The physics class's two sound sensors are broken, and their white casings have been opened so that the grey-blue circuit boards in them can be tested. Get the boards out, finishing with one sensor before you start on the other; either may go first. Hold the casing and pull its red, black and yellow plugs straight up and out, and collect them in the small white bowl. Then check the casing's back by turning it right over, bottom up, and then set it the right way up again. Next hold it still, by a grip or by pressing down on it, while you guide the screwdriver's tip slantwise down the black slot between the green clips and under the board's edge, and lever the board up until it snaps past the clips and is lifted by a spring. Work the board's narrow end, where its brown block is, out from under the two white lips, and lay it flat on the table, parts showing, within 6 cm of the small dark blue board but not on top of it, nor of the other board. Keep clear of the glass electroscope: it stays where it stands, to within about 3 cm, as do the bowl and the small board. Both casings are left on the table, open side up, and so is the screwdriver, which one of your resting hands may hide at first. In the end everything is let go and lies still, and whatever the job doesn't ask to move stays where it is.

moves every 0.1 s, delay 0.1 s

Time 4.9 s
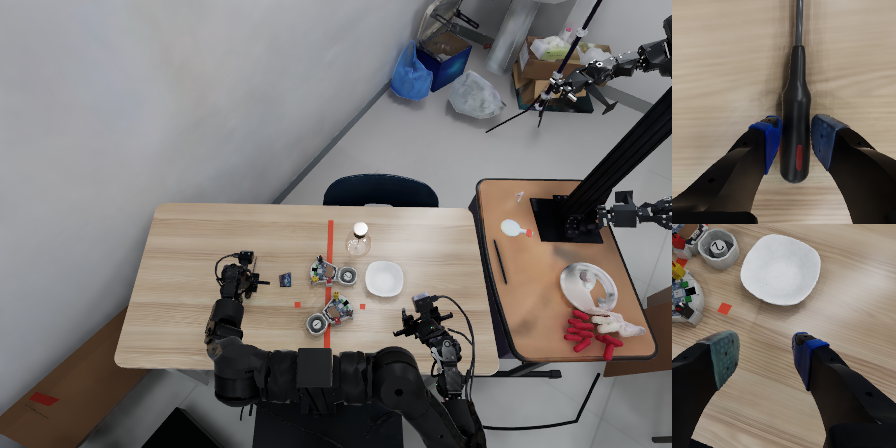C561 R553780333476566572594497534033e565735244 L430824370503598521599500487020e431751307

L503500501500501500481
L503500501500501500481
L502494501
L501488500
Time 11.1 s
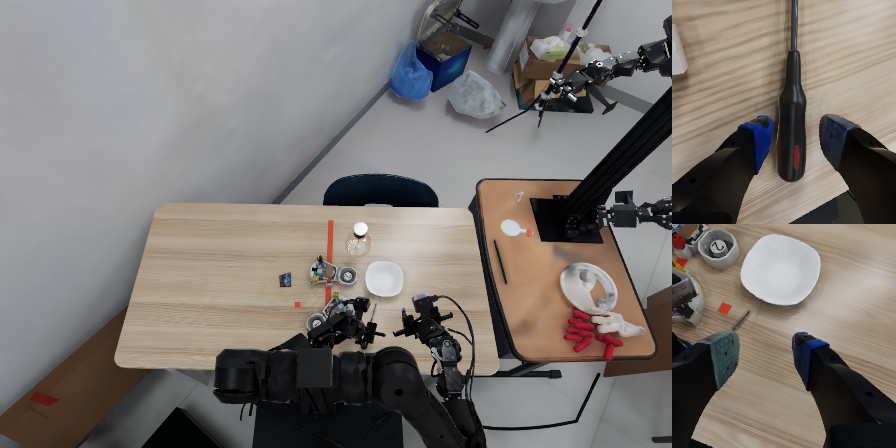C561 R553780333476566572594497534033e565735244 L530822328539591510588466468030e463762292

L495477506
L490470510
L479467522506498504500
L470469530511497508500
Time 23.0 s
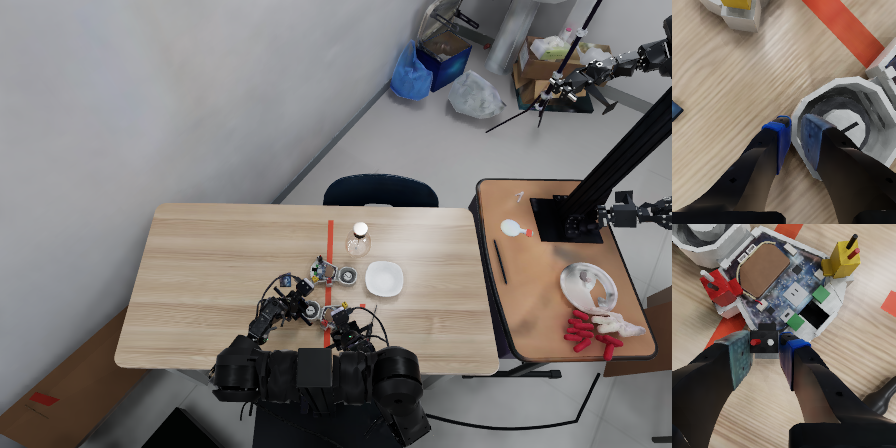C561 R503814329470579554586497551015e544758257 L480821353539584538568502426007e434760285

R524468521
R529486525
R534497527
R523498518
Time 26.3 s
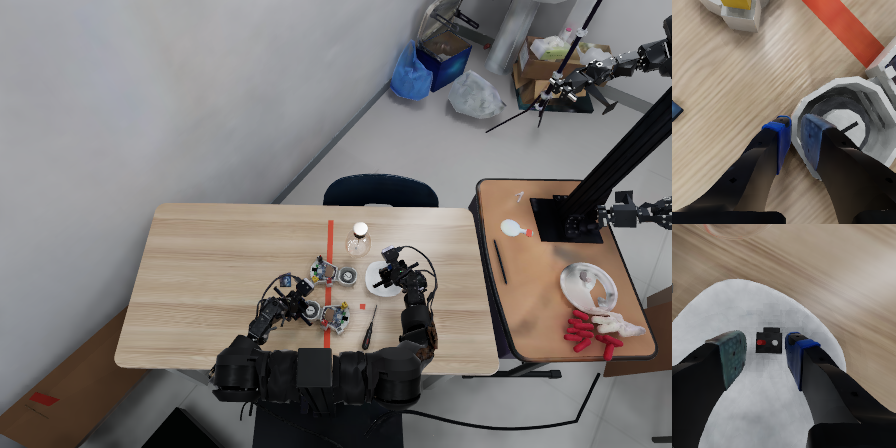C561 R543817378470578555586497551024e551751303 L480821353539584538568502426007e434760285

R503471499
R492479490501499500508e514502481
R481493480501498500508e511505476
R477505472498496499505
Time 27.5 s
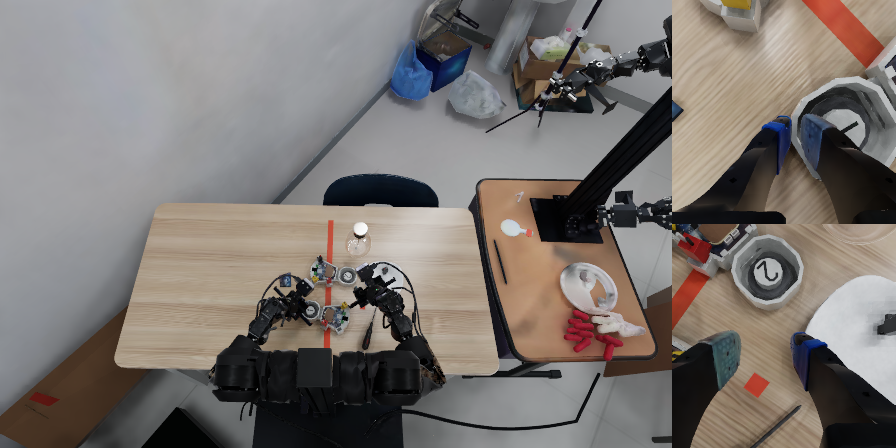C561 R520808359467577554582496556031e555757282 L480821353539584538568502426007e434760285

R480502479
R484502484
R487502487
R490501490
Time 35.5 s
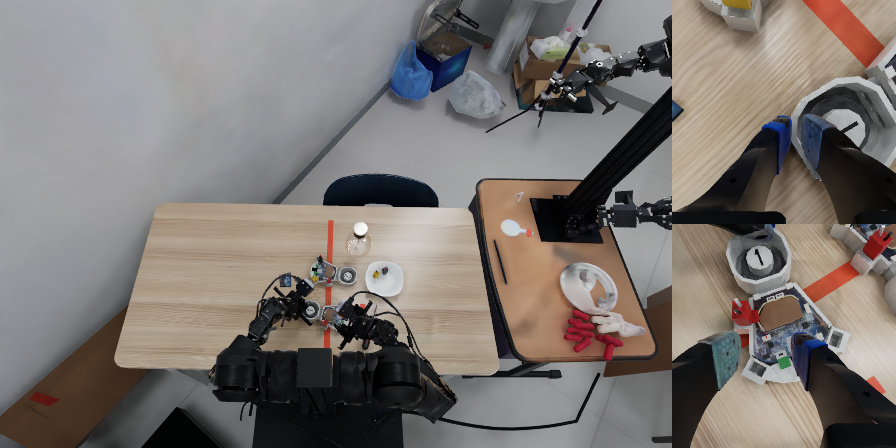C561 R502808333440569541553497585031e560754270 L480821353538584538568502427007e434760285

R497503491
R497502490499498500500
R496501490
R496502491500498500500
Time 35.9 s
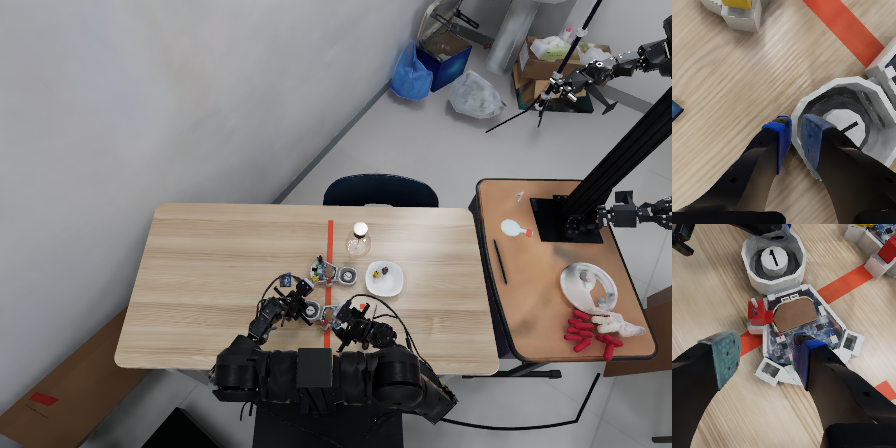C561 R501808331438568539551497586031e560754269 L480821353538584538568502427007e434760285

R497502491500498500500
R498502493
R500502496
R501502497
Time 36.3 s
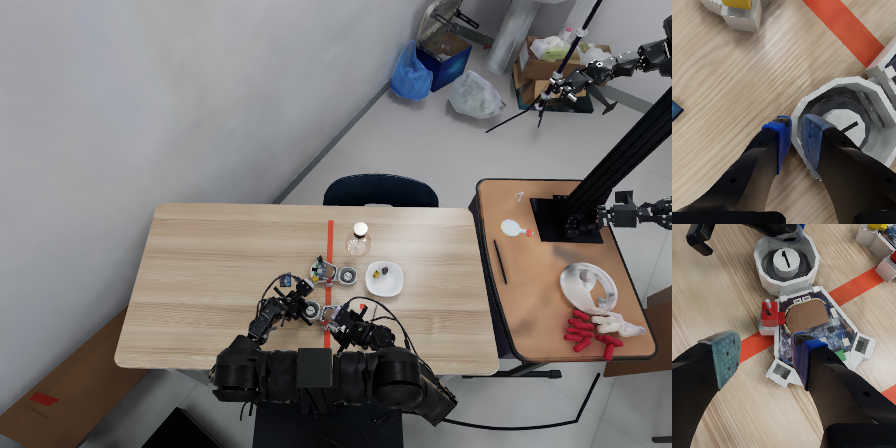C561 R499808329437568538549496587031e560754268 L480821353538584538568502427007e434760285

R501502497
R501502497
R501502497
R501501498
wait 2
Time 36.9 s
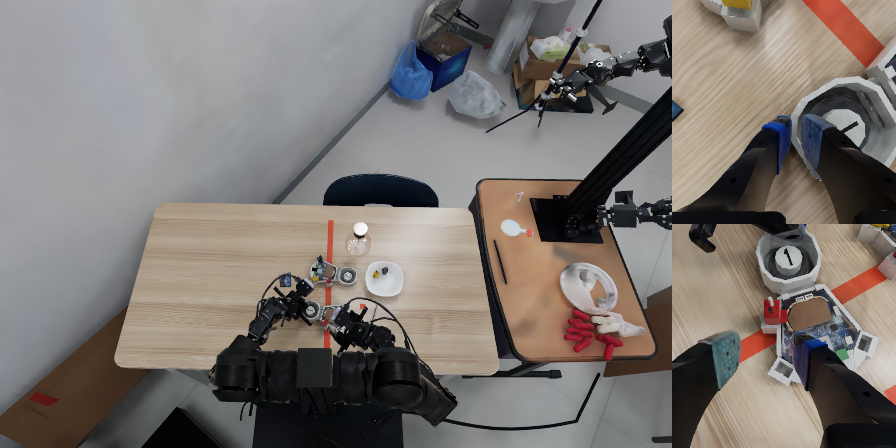C561 R499808328437568538549497587031e560754268 L480821353538584538568502427007e434760285

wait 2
R496504503
R493508505
R485517510
R479522515
R484520511
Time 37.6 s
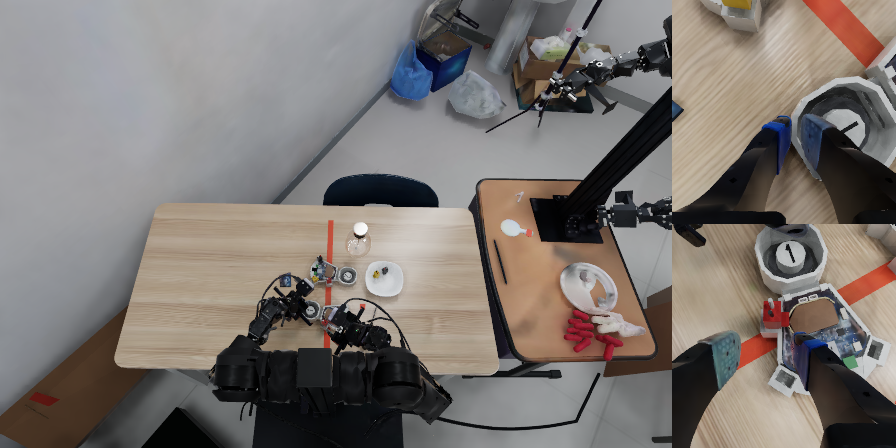C561 R496814330438569538549497587031e557756270 L480821353538584538568502427007e434760285

R492515507
R498508504500499500469
R499503503500499500469
R499500501500500500481
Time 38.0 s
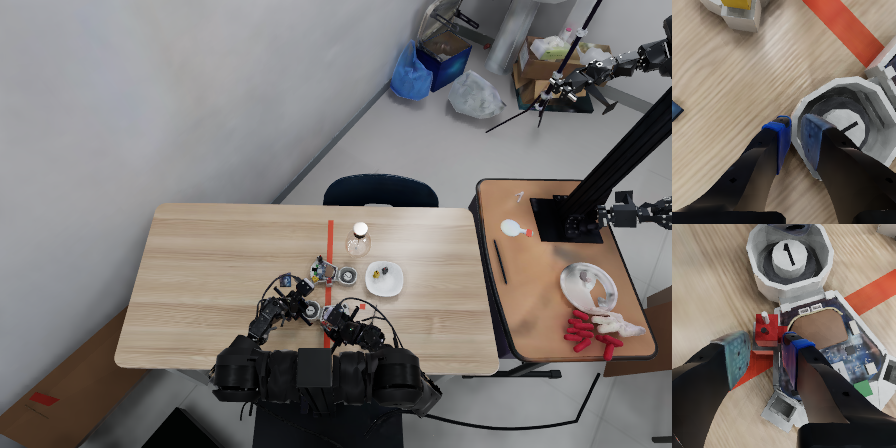C561 R494819332437568538549497587016e553758273 L480821353538584538568503426007e434760285

R499500501500500500489
R498500501500500500489
R498500501500500500489
R498495501
R499491500
R500488500
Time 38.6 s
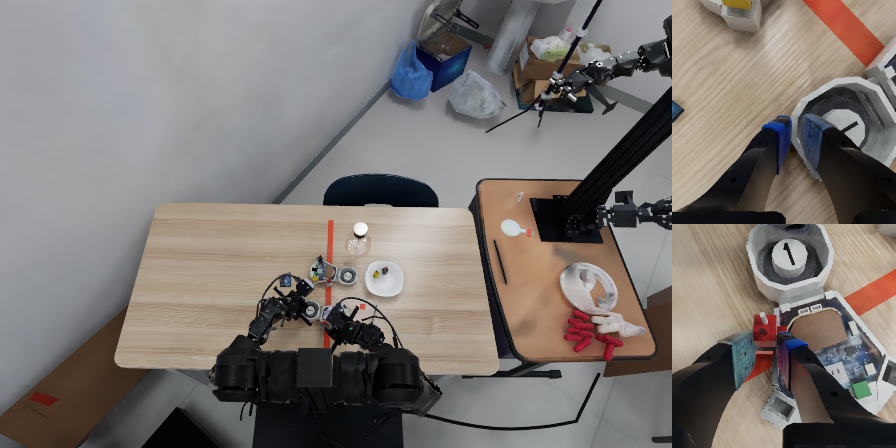C561 R494819332438569537549497587012e553758273 L480821353538584538568503426007e434760285

R499485500
R507485496
R515486492
R529488494500502500490
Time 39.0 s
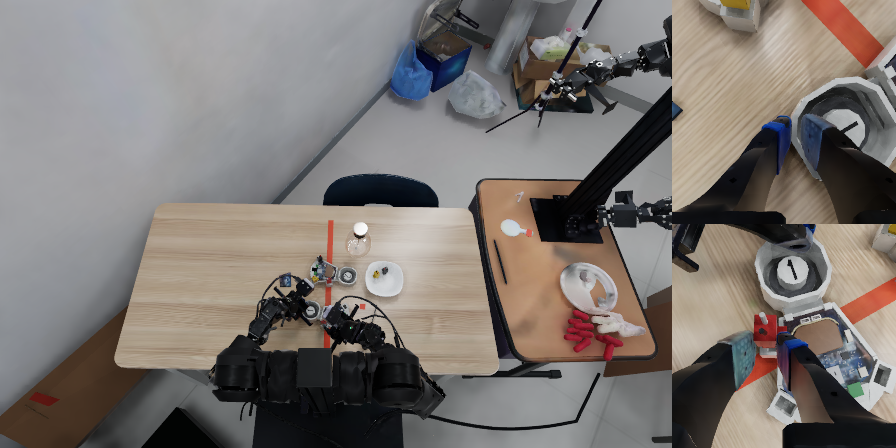C561 R494813331437568537548497587012e555757272 L480821353539584538568502426007e434760285

R535487498500504500490
R536488502501505499490
R533491510501507499490
R532495518500508500490
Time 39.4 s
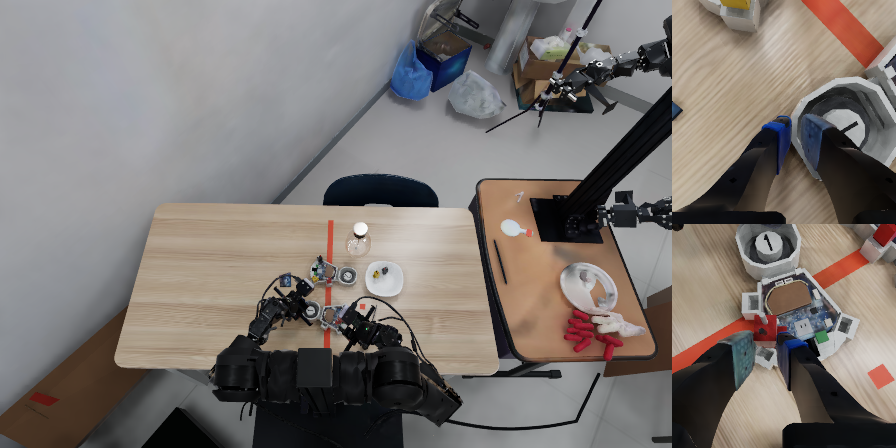C561 R506809330439568540553497585012e562752268 L480821353539584538568502426007e434760285

R533496524500509500490
R524499517501506499490
R524496519502507499490
R527495521501508500490
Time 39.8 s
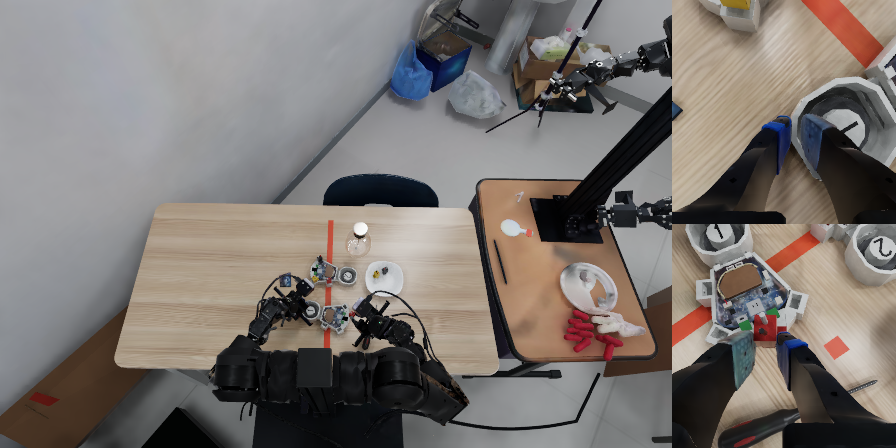C561 R515808336443568546561498579012e565750269 L480821353539584538568502426007e434760285

R535495527501510499490
R524496519501506499490
R524496519501506499490
R527496521501508500490
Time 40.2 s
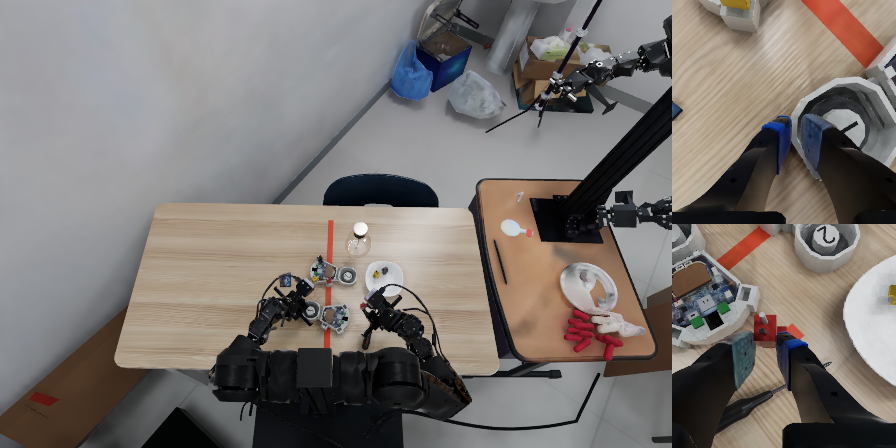C561 R524807343447568551568498573012e566749270 L480821353539584538568502426007e434760285

R536494527502510499490
R524495519501507499490e506495509
R524495519501507499490e506495510
R527496521501507499490
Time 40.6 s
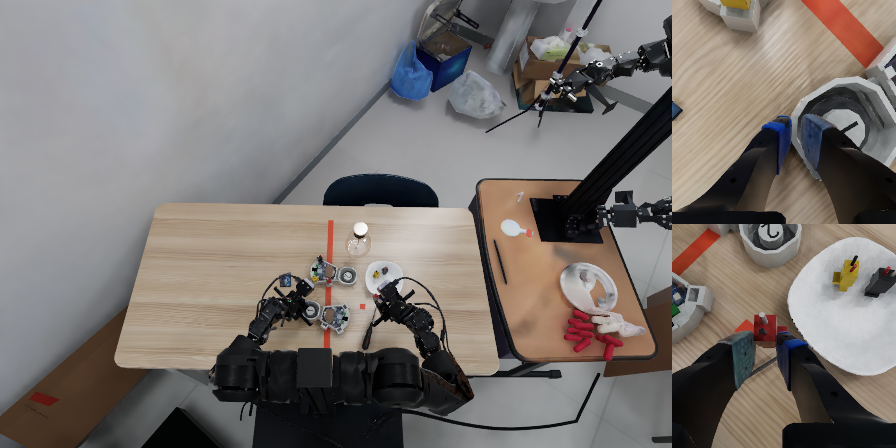C561 R534807350454568556576498565012e567748273 L480821353539584538568502426007e434760285

R533496525501509499490
R522494518502506500490
R521497522502506500490
R523502526501508500490
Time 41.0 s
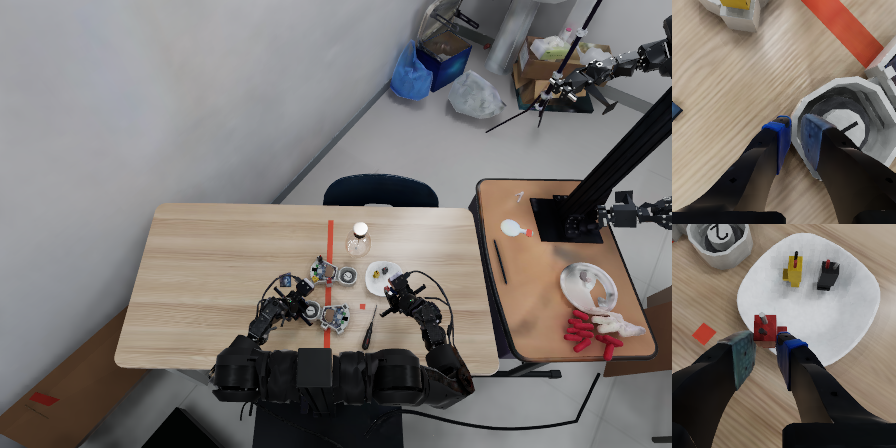C561 R543807356459569560581497558012e568748277 L480821353539584538568502426007e434760285

R527503531501510500490
R510511528502505500490
R498521527
R489524522e482505533
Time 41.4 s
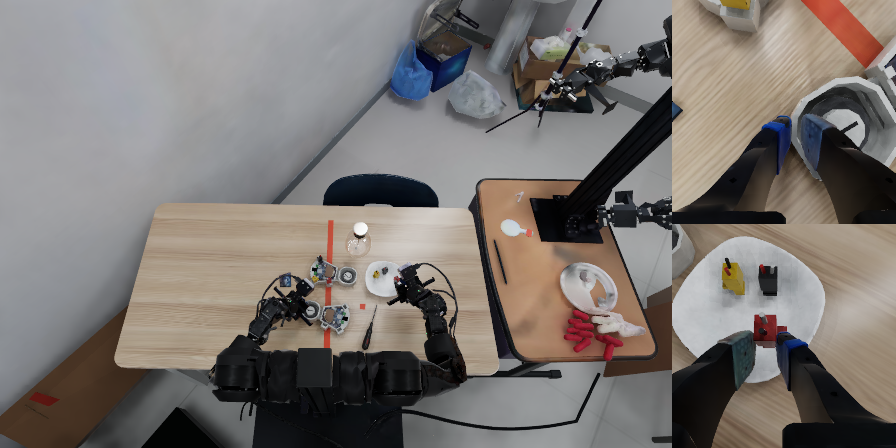C561 R551811365466569564586496551012e565750285 L480821353539584538568502426007e434760285

R491517519
R494511517
R496504511500501501514
R498499506500501501513
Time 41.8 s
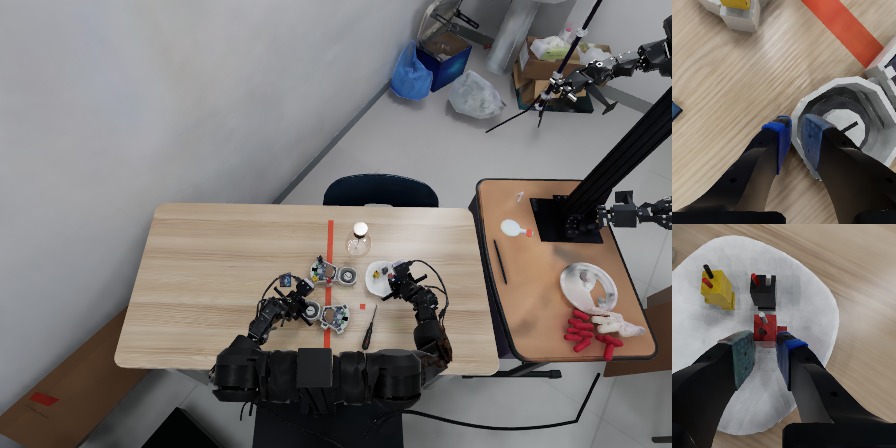C561 R548818371465569564586496551013e559751295 L480821353539584538568502426007e434760285

R500498503501500500510
R500499502
hold
R500498502
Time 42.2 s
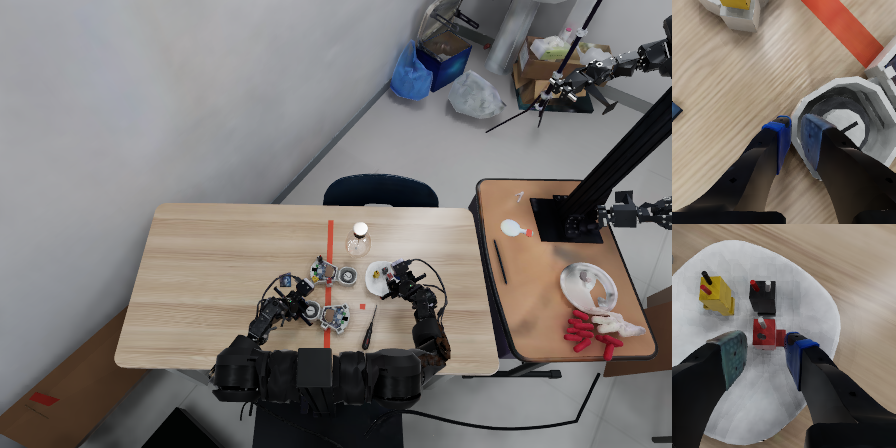C561 R547818372465569564586497551023e558751296 L480821353539584538568502426007e434760285

R500493501
R500487501
R501477500
R505471498
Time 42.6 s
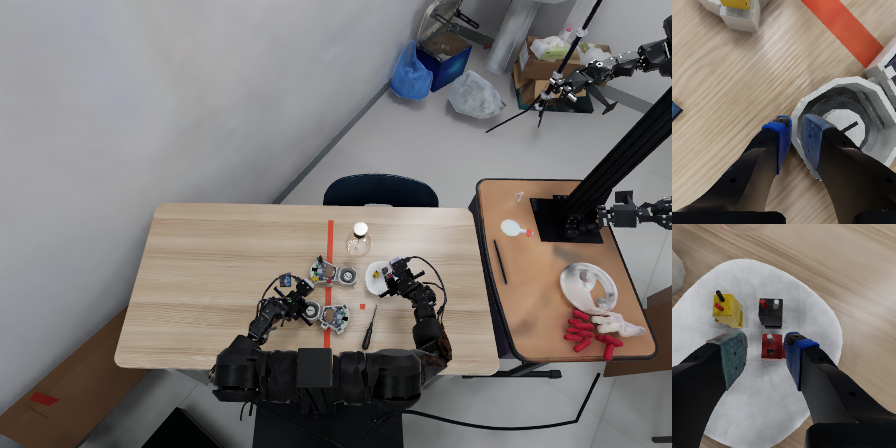C561 R546815373464568564586497551023e559751295 L480821353539584538568502426007e434760285

R504480499
R503493499
R503502497
R503502497
